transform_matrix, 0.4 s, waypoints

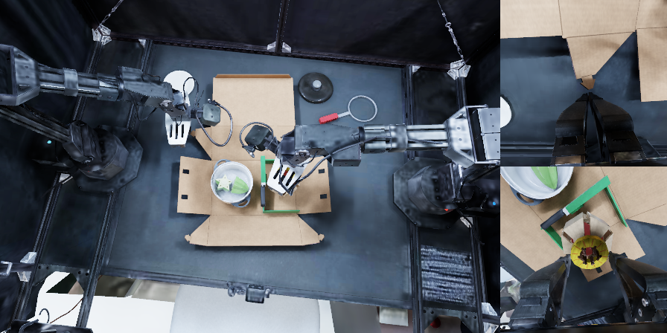R -27 -49 147, 1 -1 -100, 90 -43 1, 50. L 92 248 50, 0 -2 -100, -99 -12 0, 0. Camera -243 30 897, 29 2 -96, 10 -99 1
right matrix: 0.433 0.901 0.010 -0.027 0.901 -0.433 -0.005 -0.049 -0.001 0.011 -1.000 0.147; gripper: 0.050
left matrix: 0.118 -0.993 0.003 0.092 -0.993 -0.118 -0.024 0.248 0.024 0.000 -1.000 0.050; gripper: 0.000

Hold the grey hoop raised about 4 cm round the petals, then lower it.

right matrix: 0.433 0.901 0.013 -0.030 0.902 -0.433 0.004 -0.046 0.009 0.010 -1.000 0.137; gripper: 0.008
left matrix: 0.124 -0.992 0.000 0.092 -0.992 -0.124 -0.013 0.252 0.013 0.002 -1.000 0.048
